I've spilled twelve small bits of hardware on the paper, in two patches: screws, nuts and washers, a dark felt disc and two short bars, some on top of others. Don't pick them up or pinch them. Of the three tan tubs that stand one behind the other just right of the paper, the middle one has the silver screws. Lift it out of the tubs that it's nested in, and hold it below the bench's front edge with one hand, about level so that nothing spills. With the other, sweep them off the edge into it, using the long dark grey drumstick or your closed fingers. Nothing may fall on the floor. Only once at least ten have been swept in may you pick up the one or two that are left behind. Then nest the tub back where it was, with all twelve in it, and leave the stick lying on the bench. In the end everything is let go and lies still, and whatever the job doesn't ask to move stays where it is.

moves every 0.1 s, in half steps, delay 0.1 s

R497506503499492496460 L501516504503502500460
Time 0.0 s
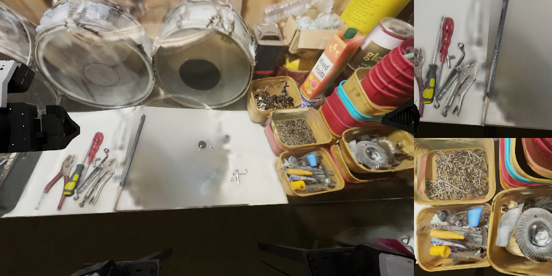C561 R603573300496588547600502506094 L426572289495587549600501508094

R492512506498482493460 L502532507506502500460
R487522510497468489460 L504546510511504500469
R482530516495458485475 L505542515518506501489
R478532520495450482485 L506540523527506501494
R475532523497446480500 L506544531531508502500
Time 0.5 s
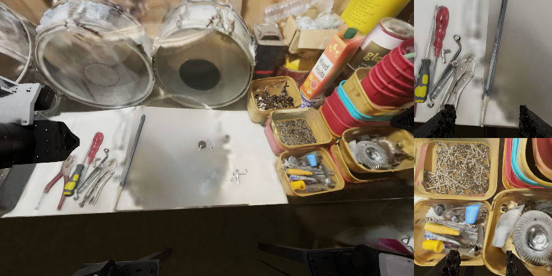C561 R602576301495590544598497517032 L426583288496588548600500508045

R475532523497444480500 L508548535533510501500
R475532520497444480500 L506546539535512501500
R475532520495444479500 L505544544535512501500
R475532520495444479500 L505542544537512502500
R476534519495444479500 L507540545537514502500
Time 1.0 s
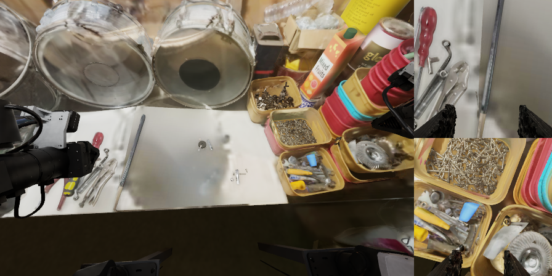C561 R597582304492592538587488547031 L428600290498583556600498505045

R479534519495444479500 L507540542538514503500
R479536516495444479500 L505538544538514503500
R478534517495444479500 L505538544538514503500
R478536517495444479500 L505536547540514502500
R479536516495444479500 L505534547541514503500
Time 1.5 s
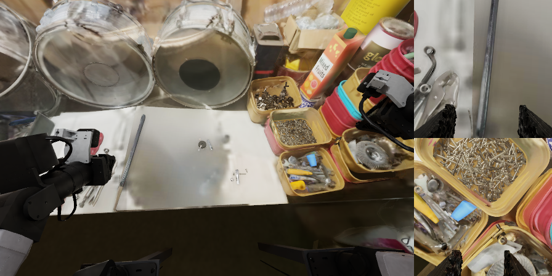C561 R593588308491594533566481573031 L429617293502576565600497501045

R479536516494444477500 L505532547540514505500
R480538515493444479500 L505532547540512505500
R478538515493444479500 L504532545537512505500
R480536515493444479500 L504530542535512504500
R486524509495458485500 L501502540531510505500
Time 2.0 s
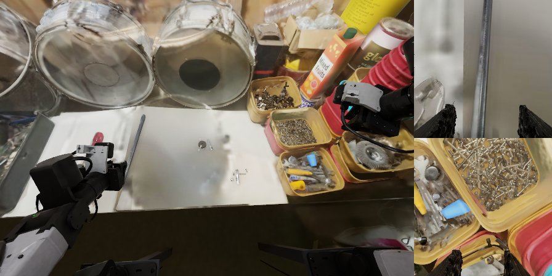C561 R590594311493596526537478590031 L430633295505569573600497497045

R486524509495458485500 L499494538531510505500
R486522509495458485500 L499492535528508505500
R485520507496464487500 L502500524521508504500
R485522507494464486500 L502504518517508502500
R487518507496466487500 L502498518518508504500
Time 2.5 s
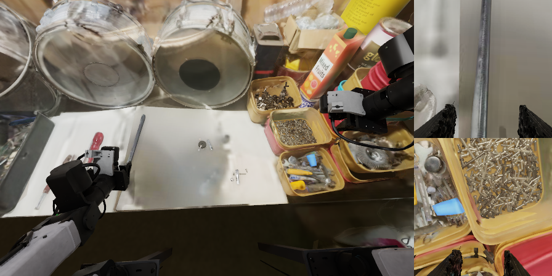C561 R588599313495597522514479597031 L430639298506563578600498495045

R485518507496466487500 L502502516516508504500
R489514506497474489500 L502498513513506504500
R490508504497478492500 L502494513513506504500
R492506503498482493500 L502496513511506503500
R492508503496482493500 L503504508510506501500
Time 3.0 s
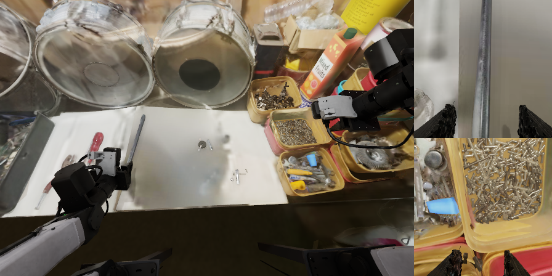C561 R586601314497598520499479598031 L430641300506560580600498494045

R492508503496482493500 L504508507509506503500
R492508503497484494500 L503502508510506501500
R493502502499488496500 L503494508511506503500
R494498500499490499500 L502486510511506503500
R493500499497492497500 L503486508509506503500
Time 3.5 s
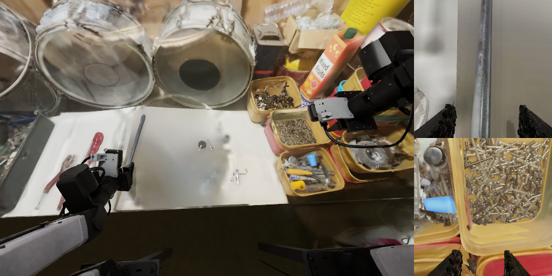C561 R585603315498598520492480598031 L430644300506560580600498494045

R494500497497494497500 L503488506507506501500
R494500497 L503490506507506501500
R496498499 L503490506507506501500
R497496500 L503494503504504501500
R499496499
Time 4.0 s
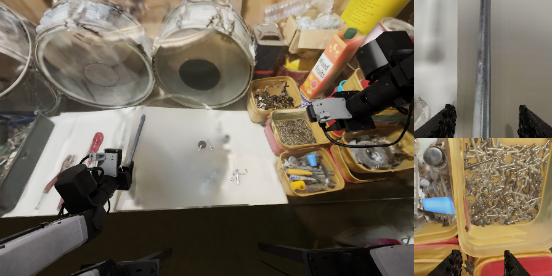C561 R585603315498598520489480597031 L430643301507557582600499492045

R500498494
R500500494
R500500494
R500500494
R500500494
R496530490 L497510503500500500488
R491558486499498501500 L495516509500500500488
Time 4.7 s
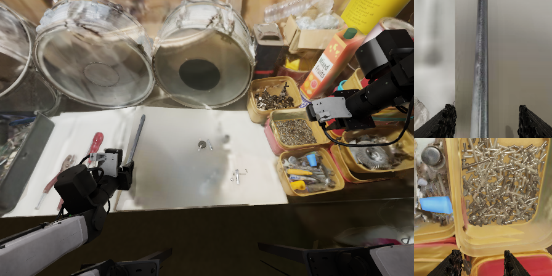C561 R584603316499598520489480597031 L431643301507557582600500491042

R493558487 L495514509500500500494
R491554495506500503491 L495504509
R490540507514500503491 L495496511
R489544503514500503500 L496498510
R490538504514500503500 L497502509
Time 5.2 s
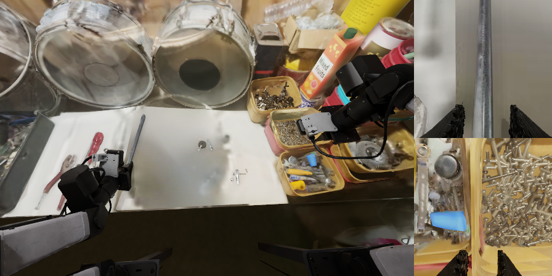C561 R583616311499599513486487598022 L430646301508558581600499491033

R493518510514502503500 L497498509
R496512513514504503500 L499500507
R496510510514504503500 L499502507
R497516506511504503500 L497504506
R497512503510504504500 L499502504
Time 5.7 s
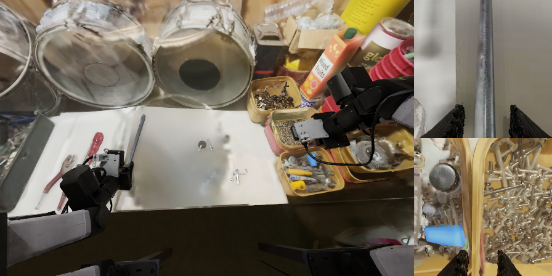C561 R582622311499599515485485598022 L430648302508558581600499491033

R499508504510504504500 L499500504
R499510504510504504500 L500502503
R499512504509504503500 L500506503
R500512503509504503500 L501508501
R500506506510504501500
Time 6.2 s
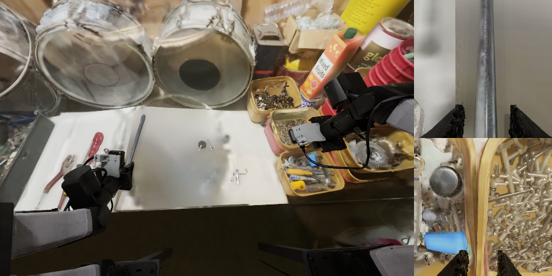C561 R582625311499599515485485598022 L430649302507558581600499491033

R500504503509504503500
R500500503509504503500 L500496503
R500500503509504503500
R500500500507504501500
R500500500507504501500
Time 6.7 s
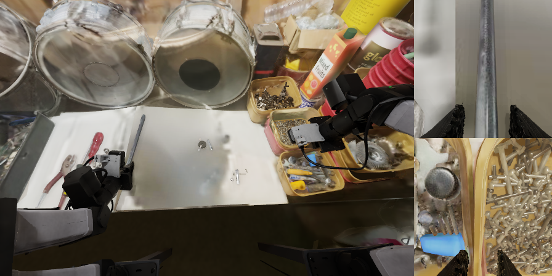C561 R582625311499599516485484598022 L430649302507557582600500491033

R499496501506504503500
R499494504506504503500
R500496503
hold
hold
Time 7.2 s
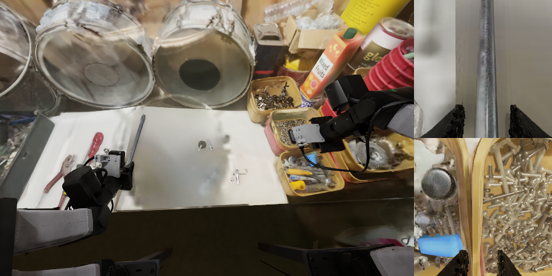C561 R582625311498598519486481597022 L430649302507557582600500491033

hold
hold
R501502499500500500478 L500500500500502500468
R501502499500500500478 L500500500500502500468
R500500500500500500493 L500500500500500500487
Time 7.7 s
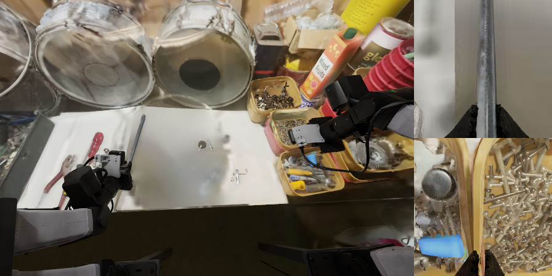C561 R582625311499598519487481597004 L430649302508557582600500491014

R500500503 L499500501500500500487
L497500500500500500487
hold
hold
hold
hold
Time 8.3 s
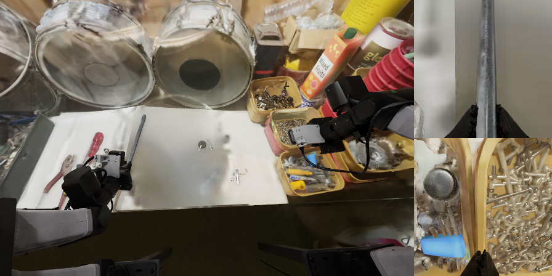C561 R582625311499598518487482597002 L430649302508557582600500490014

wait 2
R500488508503500500499 L501472501
R499478513506500500499 L501442501
R499472516508500500499 L520422497500504500490
R499464518510500501499 L538418495499508499490
R499458521513500501499 L553440482491510497490
R499448521511500500499 L569466472486512495490
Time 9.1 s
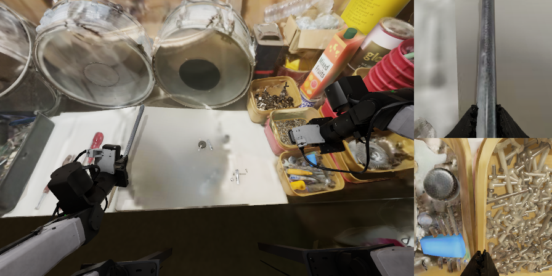C561 R582625311499598518487482597002 L433635303510552585599503487014

R498436520510500501499 L572478469484510496490
R498426520510500501499 L573478470487508496490
R496432521513500501499 L543482481489502497490
R498436517511500500499 L538474484493500499490
R500436511508500500499 L544468486494500500490
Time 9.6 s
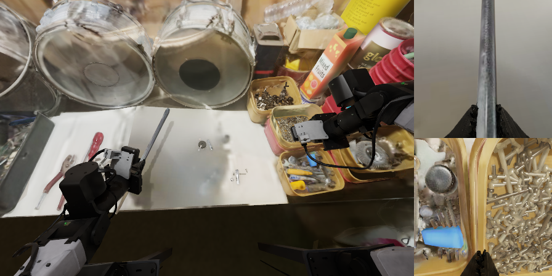C561 R582621311499598518487482597002 L449630297523556580596500472014

R499426513510500501499 L563458483497504500490
R498432517513500501499 L542462491
R499438516510500501499 L537464491499496499490
R500444508507500501499 L541464489499498499490
R500440508507500501499 L561454486500504500490
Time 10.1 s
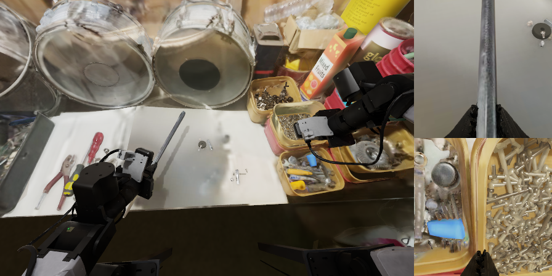C561 R582616311499599517487483598002 L461627293531558576593500463014

R499448510507500501499 L539454494
R499450510507500501499 L535454495503496500490
R499450510506500500499 L541456492503496500490
R497448509 L561448486503502500490
R497454511506500500499 L540452496
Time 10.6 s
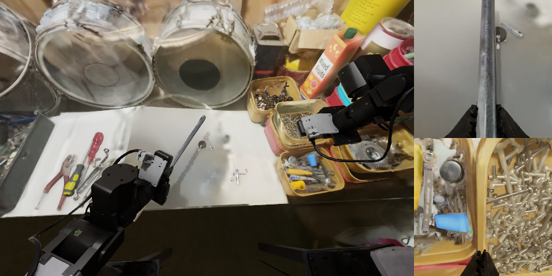C561 R582612310499599516487484598002 L475622289539559571588500452015

R500464511506500500499 L534452499504494499490
R500470511 L531458499504494499490
R499472513506500500499 L541458495503498497490
R499472516507500501499 L535460498503496497490
R500472517508500500499 L521466504501492499490
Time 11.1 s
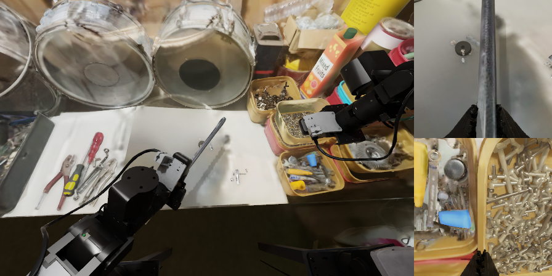C561 R582610309499599515487485598002 L486616285545558568583500444015

R499478516507500501499 L516468504503492500490
R499488510 L511470505504490499490
R499496504 L511470505504492499490
L510470507504492499490
L510470507504492499490
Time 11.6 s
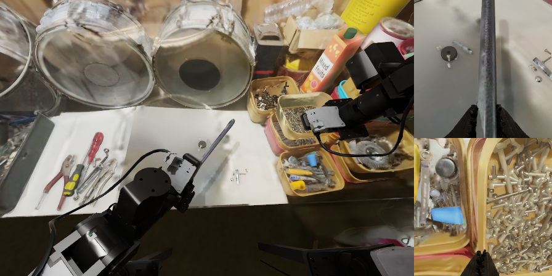C561 R582606311498598518487482597002 L491615284547559566581500442015

L510468507504492499490
L510470507503492497490
L506472508503490497490
L500474508504488496490
L496476510506488497490
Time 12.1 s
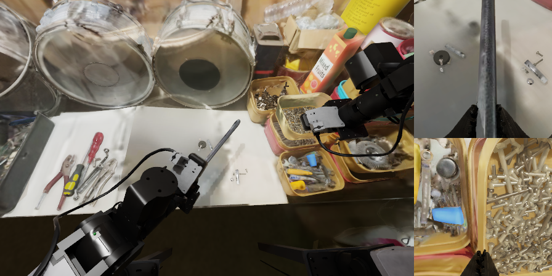C561 R582607311498598518487482598002 L494613283549559565580500440015

L495476511506488497490
L495476511506488497490
L496476510506490497490
L496478510504492499490
L496482507503494497490
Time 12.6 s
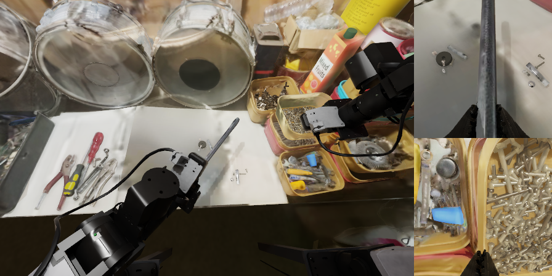C561 R582607311498598518487482598002 L493612284547558566582500442015

L497490503
hold
hold
hold
hold
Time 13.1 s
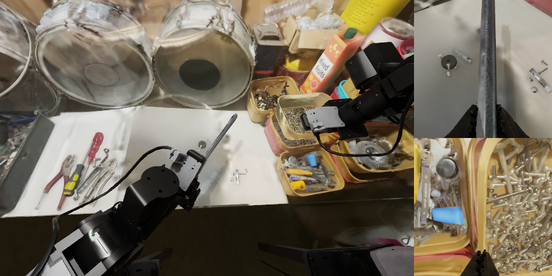C561 R582607311498598518487482598002 L493611285546557568583500444015

hold
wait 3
R480500481 L499506501500496500490
R460500458 L496512501500490500490
R444500437 L494516503500486500490
R436500419 L492520506500484500490
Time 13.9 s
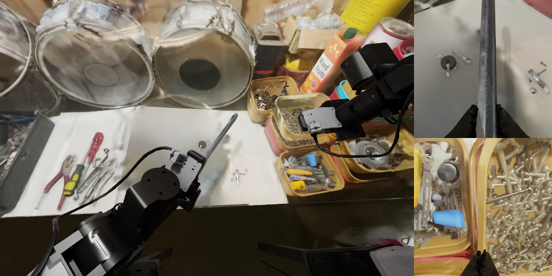C561 R578607310499598517485483597002 L493610284545557569584500445015

R442496413503506500499 L489524509500484503490
R466494437504510501499 L489524509500486503490
R475500434503512500499 L489530509499484501490
R479504427501512499499 L489536509499482501490
R473508413500512497499 L489540509499480501490
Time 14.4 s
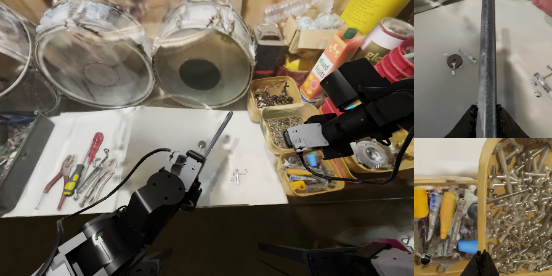C561 R566606298497598518484482597002 L493611285540557572587500451015

R477504431501510499499 L489534509499484501490
R486504428500512497499 L487530510501482501490
R491510422499514496499 L488530513503480500490
R488512405497512494499 L487536510501478501490
R496510421499512496499 L487534510500482500490
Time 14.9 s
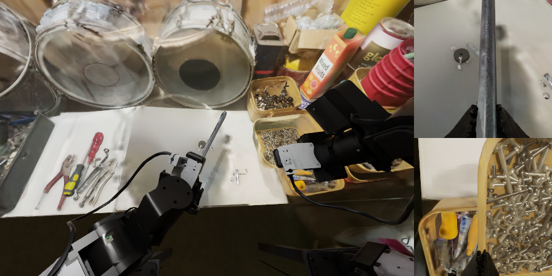C561 R558606285496598519484481597002 L492614285534557575591500459015

R501510424500514494499 L487530510501480499490
R503514422500516494499 L486532512503480500490
R497516408500514492499 L486536509501478501490
R506514428498514493499 L485532507501482501490
R510514432500516492499 L483530509501480501490
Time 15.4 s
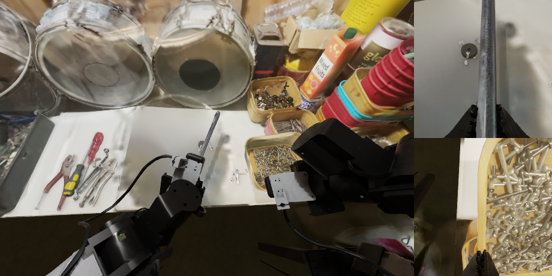C561 R550607270494598518484481597002 L491617286527558577594500467015

R511514430501518490499 L483532509501480501490
R505516414501516490499 L483538509501478501490
R513516432501514490499 L485532507501482501490
R519516437503518489499 L482532507501480501490
R519516437504518487499 L482532507501478501490
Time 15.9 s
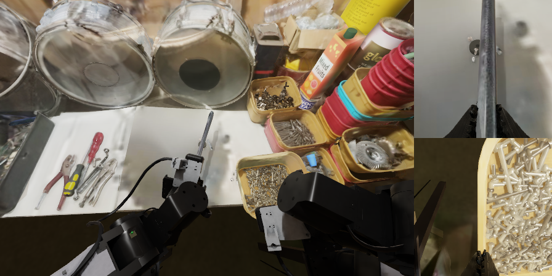C561 R544607256493598517486482597002 L490620287521557579597500475015

R513518423504516487499 L480536506501476501490
R519518443504514487499 L482530505503480503490
R519526452505518486499 L480528506503480503490
R516536449507518484499 L479530507503480503490
R509544436505516483499 L479534507501478504490
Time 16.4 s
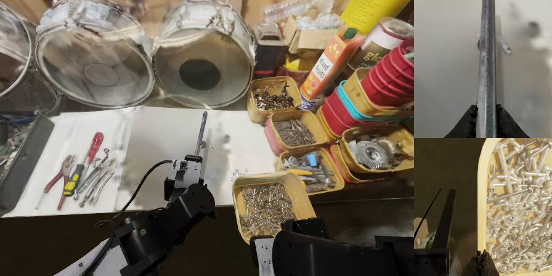C561 R539607242491598516490483598002 L489623288513557581599499484015

R515540456507514484499 L480528506503480503490
R516556471508516486499 L482528505503480503490
R517572477510514487499 L482526507503478503490
R511590469510510487499 L480528509503478503490
R511572483510510490499 L482520507503482503490
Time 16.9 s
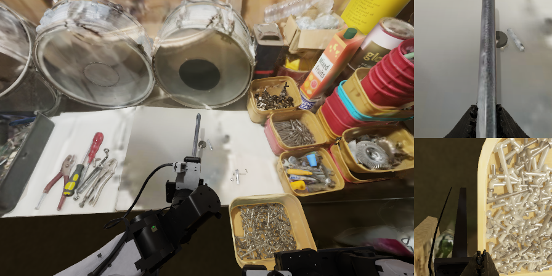C561 R537615230496599515491485599002 L488627288506558581600500493015

R510576496510510493499 L485516507504480501490
R513582504510510496499 L486516509504480501490
R517602502511506491499 L485520510504478501490
R523584505510504490499 L485514510504480501490
R519582507510504493499 L486516509506482503490
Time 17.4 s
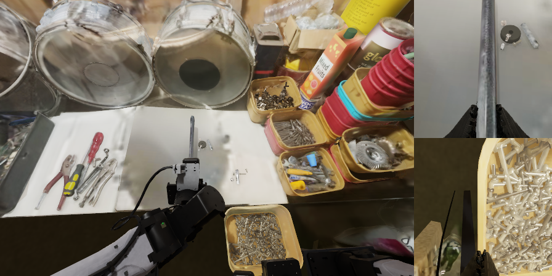C561 R535629226497599515494485599002 L487631289499559581600500502015

R514586508510504496499 L487518507506486503490
R520602505510502493499 L487526507504486504490
R523584508510502490499 L487520507504488504490
R524582509510502493499 L486524506504488504490
R523584511510502496499 L486524506504488504490
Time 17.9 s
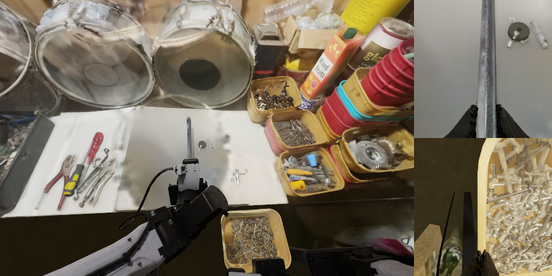C561 R534643225498599515494485599002 L486634289495559581600499507015

R529600511510502493499 L486528506504488504490
R531582511508502491499 L485524505503488506490
R532568525510502493499 L484524502504490504490
R528554535508502494499 L484526502506492506490
R533554543510502493499 L486528503504494507490
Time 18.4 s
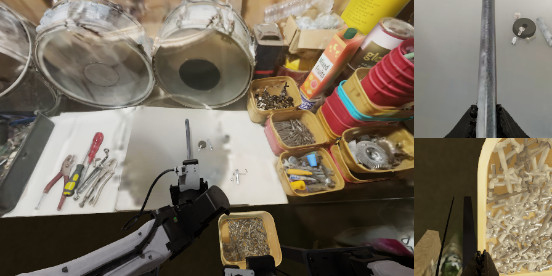C561 R533656225496599515495485599002 L487637290492559581599498511015

R538548542510502490499 L482528499503494508490
R543536544510500487499 L479528496503494508490
R543524542510498487499 L476528496503494508490
R545520543508496486499 L474532495502494510490
R549520539508496486499 L473534493500494511490
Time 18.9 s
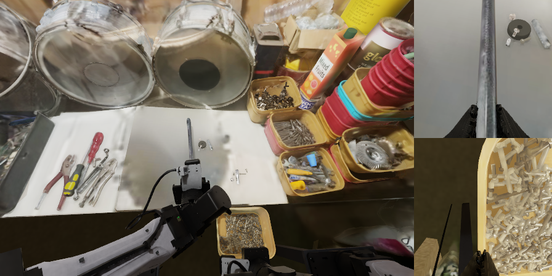C561 R531660230494599515498484599002 L488638291493557582599496511015

R552520536510496484499 L472532492500494511490
R553518534508496483499 L472530492500494511490
R550518534508496483499 L472532492500494511490
R550518529510496484499 L472530492500494511490
R549518522508496486499 L470528491500496511490
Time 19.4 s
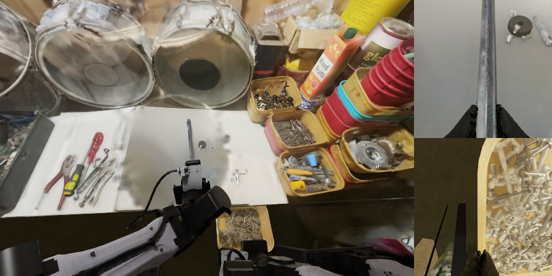C561 R531660234494599516497484599002 L488640291493557582599496511015

R548518516508496486499 L470524491500496511490
R550518517507498484499 L470522491500496511490
R551518516507498484499 L472520492500496511490
R551518516507500484499 L472522492500496511490
R544514515508500486499 L476518493500496511490
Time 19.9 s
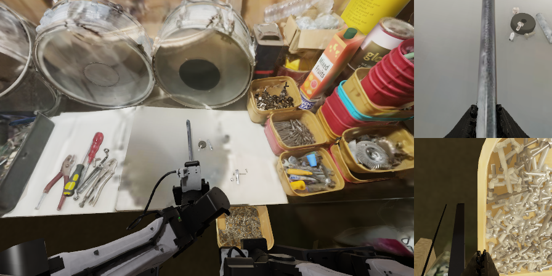C561 R532661235495599516496484599002 L487641291492557582599496512015

R530508512507500490499 L484512496500496508490
R517502511507500493499 L492502500
R514502508506500494499 L496500501
R513502504503500494499 L499500499
R511502503
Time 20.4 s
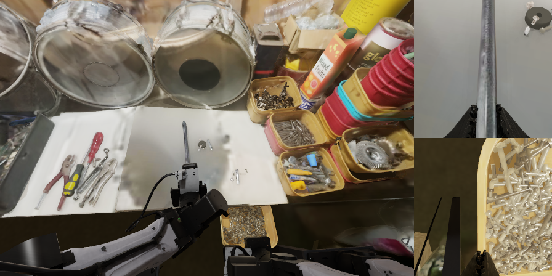C561 R535662236498598518495482598002 L485643290488556582599500514015

R510502501
R508500500
R506500500
hold
hold
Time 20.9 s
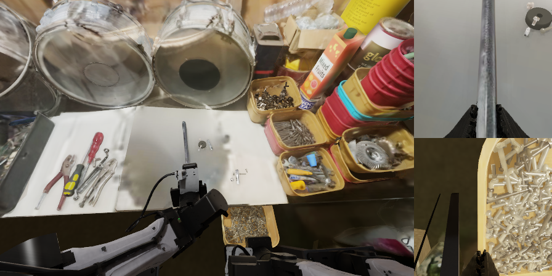C561 R536662237500598519494481598002 L485643290488556582599501514015

hold
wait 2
L499516499497500500508
L499530499
L500536500
L503530503
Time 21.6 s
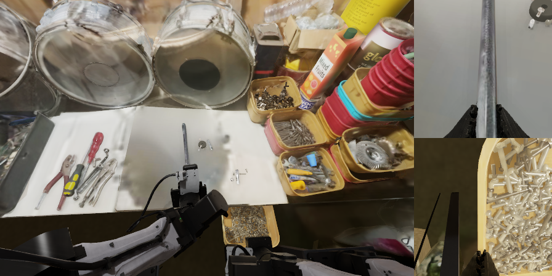C561 R536662237500598519494481598002 L484646289487557581599504514015

L506518506500500492500
L509510505501500490500
L507508504500502492500
L509508503498502493500
L507508501497502492500
